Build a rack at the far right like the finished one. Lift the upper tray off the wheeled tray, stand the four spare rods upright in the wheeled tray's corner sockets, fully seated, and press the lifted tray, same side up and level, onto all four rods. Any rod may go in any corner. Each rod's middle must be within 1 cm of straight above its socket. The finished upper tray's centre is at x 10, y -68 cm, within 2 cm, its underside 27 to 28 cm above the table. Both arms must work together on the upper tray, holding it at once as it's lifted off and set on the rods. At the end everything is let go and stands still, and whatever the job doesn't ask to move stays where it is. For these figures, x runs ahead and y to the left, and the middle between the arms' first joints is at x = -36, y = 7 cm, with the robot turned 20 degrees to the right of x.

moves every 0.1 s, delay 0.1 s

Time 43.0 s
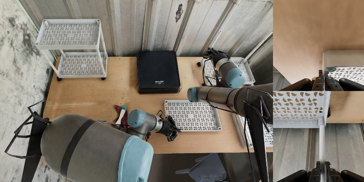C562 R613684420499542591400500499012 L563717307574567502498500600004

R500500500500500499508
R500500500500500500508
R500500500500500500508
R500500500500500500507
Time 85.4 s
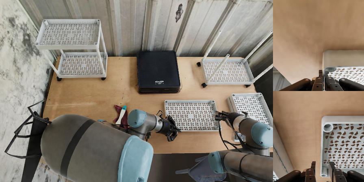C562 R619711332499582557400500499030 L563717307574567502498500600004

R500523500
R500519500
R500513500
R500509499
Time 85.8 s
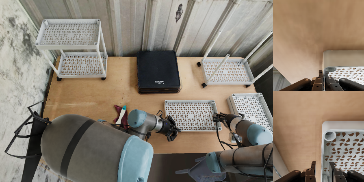C562 R619717332499582557400500499030 L563717307574567502498500600004

R500505499
R500503499
hold
hold
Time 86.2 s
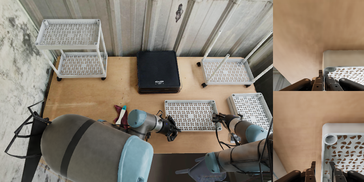C562 R619718332499582557400500499030 L563717307574567502498500600004

hold
hold
hold
R500500500500500499470
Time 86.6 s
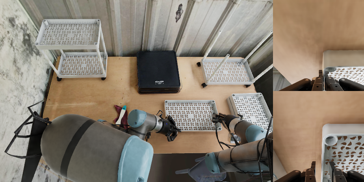C562 R619719332499582557400500499030 L563717307574567502498500600004

R500499500500500499470
R500499501500500500470
R499499501
R499499501500500500478
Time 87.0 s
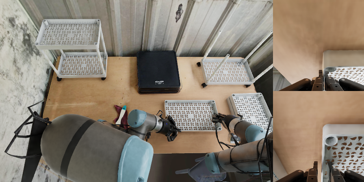C562 R619719331499582557400500499015 L563717307574567502498500600004

R499499501501500500492
hold
hold
hold
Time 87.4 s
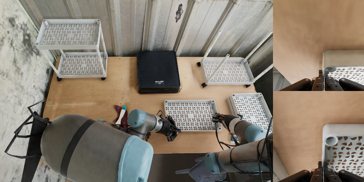C562 R619718332500582558400500499005 L563717307574567502498500600004

hold
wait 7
R500499499 L500497500
R500496499 L500495500
R500484499 L500483500
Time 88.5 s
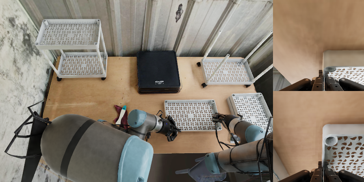C562 R619718332500581558400500499005 L563717307574567501498500600004

R500472499 L501471500
R500452500 L501451500
R501435500 L502434501
R506419504500500499496 L507420504500500498497
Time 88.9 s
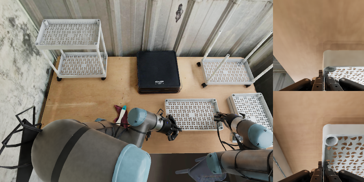C562 R619712332500582558400500499004 L563711307574567501498500600004

R512407507500500498496 L513411507500500496497
R521399512500500495496 L523408513500500494497
R530394516500500493496 L531406517500500492497
R537391520500500492496 L539407522500500491497
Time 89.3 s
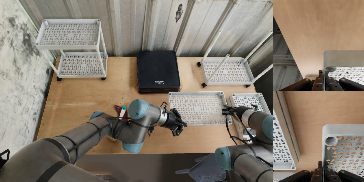C562 R621692334501582558400502499004 L566692309575566501498500600004

R541389522500500491496 L544407525500500490497
R543389524500499490496 L546407526501500489497
R544389525500499490496 L548408527501500489497
R544389525500499490496 L549408527501500489497
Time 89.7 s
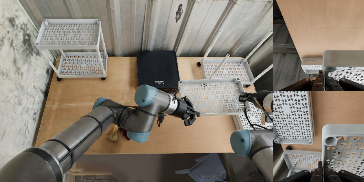C562 R631666340508581558401510499004 L576670315580560502498501600004

R545390526500499490496 L549408528501500489497
R543393528500500489496 L549411530500501488497
R542396531500500489496 L548415533500501488497
R536409542499500488496 L544429543500501487497
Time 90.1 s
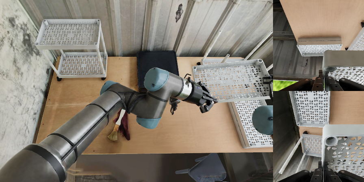C562 R642639346515580558402519499004 L587649322585552502498500600004

R531421552499500487496 L540442553500500486497
R523438568499499486496 L533461567501500485497
R517452580499499485496 L528476580501500484497
R511463590499499484496 L524489589501500483497
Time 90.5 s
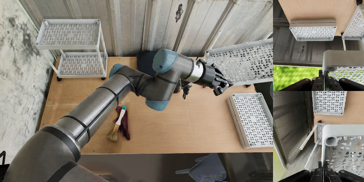C562 R650619358524578558405530500004 L596635335590543502498501600004

R507471597499499484496 L521496595501500483497
R506475597499500484496 L521501596501500483497
R505478597500500484496 L521503595501501483497
R509482584500500485496 L525505582501501484497
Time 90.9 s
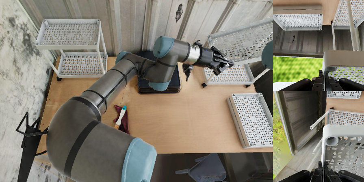C562 R653610380534574558409543499004 L602633357595530502497500600004

R513485572500499485496 L528506569501501485497
R517490551499499488496 L531506547500501487497
R521493534499499490496 L533506530500500490497
R522497520499499493496 L531505515500500493497
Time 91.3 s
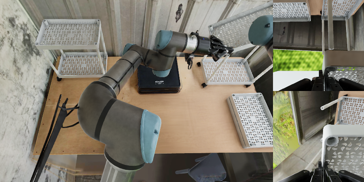C562 R655606398543569559415553500004 L608635375598518502498500600004

R521500511499500496496 L528504506500500495497
R517502506 L521503502501500497497
R513503503 L515501500
R508503502 L510500500
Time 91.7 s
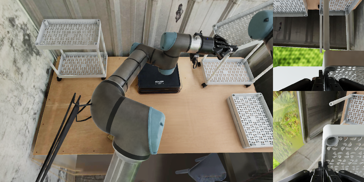C562 R660605401546567558418557499004 L614636378599513502498501600004

R505502502 L506500499
R503502501 L504499499
R501502501 L502499499
R501502501 L502499499
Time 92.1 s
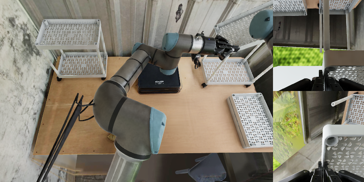C562 R662605401546567558418557499004 L616636378599512502498500600004

R500502501
R500502501
R500502502
R500502502
R500502502
R500502501
R500503501
R500503501
R502504501 L502500499
R505505500500499502496 L504501499499500501497
R509507501 L507501499499500502497
R512509501499499503496 L510502499499499503497
R513509501499499503496 L511501499499499503497
R512507501 L510500499
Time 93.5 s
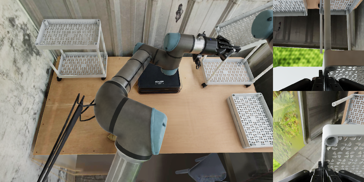C562 R664606401545568558417556499004 L618637378599514502498501600005

R510504501 L509498499
R509503501 L508498499
R507503501 L507498500
R507503501 L506499500
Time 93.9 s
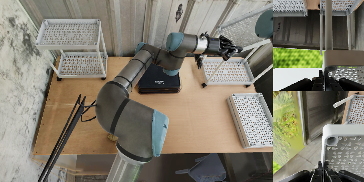C562 R666607401544568558417555498005 L620637378599515503497501600004

R506504501 L506499500
R507505501 L505499500
R508507501500499503496 L505500500501500502497
R509510501500499504496 L505500500501500504497
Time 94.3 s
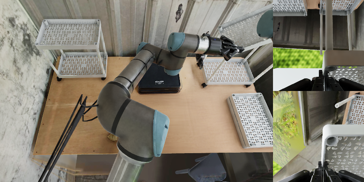C562 R668607401544569558416555498005 L621637378599515503497501600004

R510514501500499506496 L504501500501500506497
R511515501500500507496 L504500499501500507497
R511518502500500508496 L503500499500500508497
R512519502500500509496 L503500499500500509497
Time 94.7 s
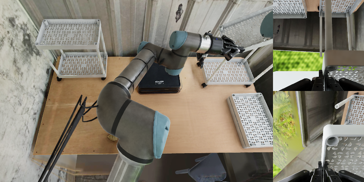C562 R670609401541570558414551498005 L623638378598520503497501600004

R512520502500500509496 L503500499500500509497
R512521501500500510496 L503501498500500509497
R511521501500500510496 L503501498500501509497
R511521501500500510496 L503501498500501509497
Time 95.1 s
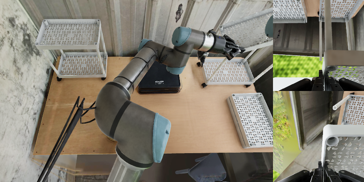C562 R673614401536573558411545498005 L623639378596527503496501600004

R510522501500500510496 L503501498501501509497
R510522501500500510496 L503501499501500509497
R510523501500500510496 L503501499501500509497
R510524502500500510496 L503502499501500510497
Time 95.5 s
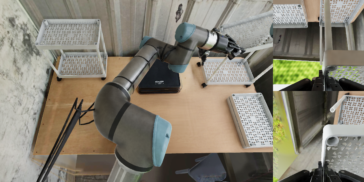C562 R675619401530576558407538498005 L624640378594534503497501600004

R510526502500499510496 L503502499500500510497
R510527502500499511496 L504503499500500511497
R510531502500499512496 L504504499500500512497
R510535501500500514496 L503505499500500513497
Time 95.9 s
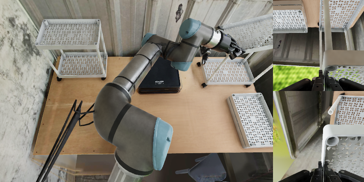C562 R678624402523578558405530498005 L625641378591542503497501600004

R509540501500500515496 L503507499500500514497
R509544501499500516496 L503509499500500515497
R507542501499500515496 L503509498500501515497
R506540501499500514496 L502509498499501514497
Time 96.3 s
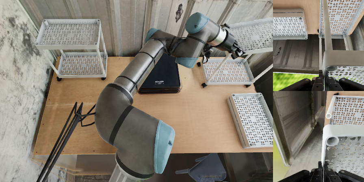C562 R680633402514580558402519498005 L625643378585552503496501600004

R504533501499500511496 L502507498500501511497
R502526501499500509496 L501506499500501508497
R501517501500500506496 L501504499500500505497
R501512500500500504496 L501502499
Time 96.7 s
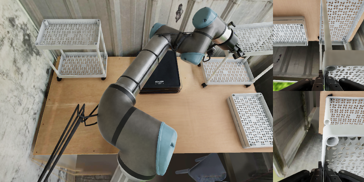C562 R681640402506582557400509498005 L626645378580561502497501600004

R500507500
R500505500
R500504500
R500504500
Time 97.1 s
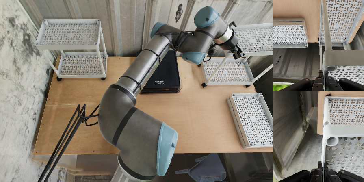C562 R682642402505582557400507498005 L626645378578562502496501600004

R500503500
R500503500
R500503501
R500503501
R500503501
R500503500
R500503500
R500503500
R500503500
R500502500
R501505501 L502500499
R502507501 L504501498
R502509501 L504502498
R502510501 L503502499
R501511500 L502502499
R501512500 L502501499
R500512500 L501501499
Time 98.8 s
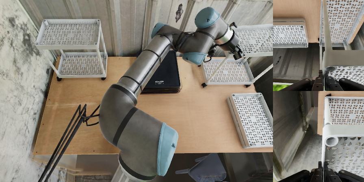C562 R682643402504582558400507498004 L626646378578562502496501600004

R500512500 L501502499
R500512500 L501502499
R500512500 L501503499
R500513500 L501503499
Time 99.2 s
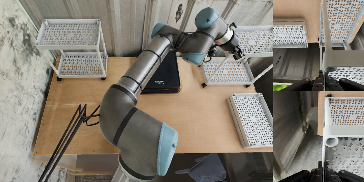C562 R682645402505582558400507498004 L626646378578562503496501600004

R500513500 L501503499
R500511500 L501503499
R499508500 L501502499
R500507500 L501502499
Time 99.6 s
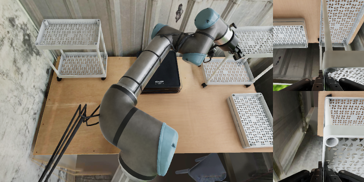C562 R682647402505581558400507498004 L627647378578562503496500600004

R499506500
R499506500
R499506500
R499506500
R499506500
R499505500
R499505500
R499505500
R500505500
R500505500
R499505500
R499500500
R499496500498499500496 L501500499499501500497
R499494500 L501501500
R499494500 L501500500
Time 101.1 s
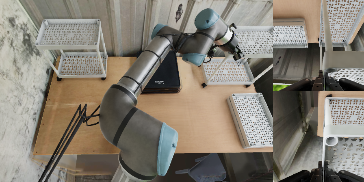C562 R682647402505582557400507498005 L627647378578562502496501600004

R499494501 L500501500
R499496501
R499499501
R499502501
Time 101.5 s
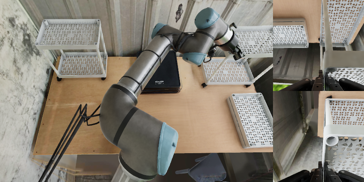C562 R682647402504583556400507497005 L627647378578562502497501600004

R499505501
R499507501
R499509501
R499510501
R499509501
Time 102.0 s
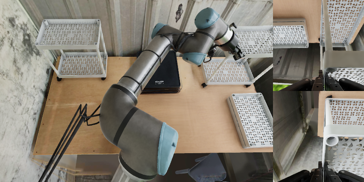C562 R682647402504582557400507497005 L627647378578562501497501600005

R499508501
R499507500
R499507500
R499505500
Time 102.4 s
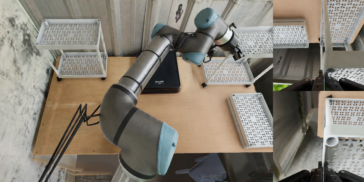C562 R682648402504582557400507497005 L627647378578562501497501600004

R499504500
R500503500
R500503501
R500503501
R500502501
R500502500
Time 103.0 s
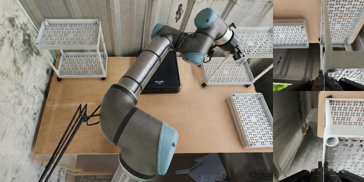C562 R682649402504582557400507497005 L627647378578562501497501600005

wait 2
R500503500 L501501501
R500504501500501501496 L501502501
R500506501 L501503501
R501507500 L501504502500500501496
R501506500 L501503501
R500504500 L501503501
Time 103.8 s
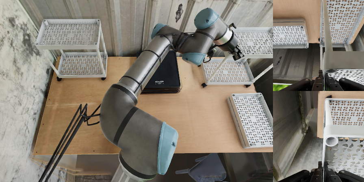C562 R682650402504582557400507498005 L627648378578562501497501600005

R500503500 L500502500
R500502500 L500502500
R500502499 L500502500
R500502499 L500502500
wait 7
R500502499499500501515 L501502500500500500516
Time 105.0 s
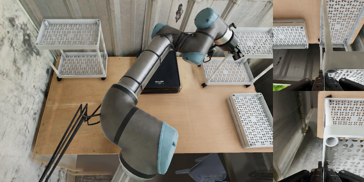C562 R682650402504582557400507498005 L627648378578562501497501600005

R500502499499500501515 L501502500500500500516
R500502499499500501516 L501502500500500500516
R500502500500500501515 L501502500500500500516
R501501500500500501511 L500501500500500501512
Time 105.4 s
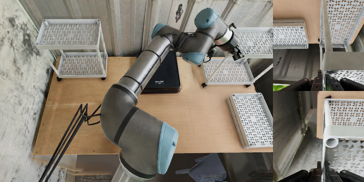C562 R682651402504583556400506498014 L627648378578563501497501600015

hold
hold
hold
hold
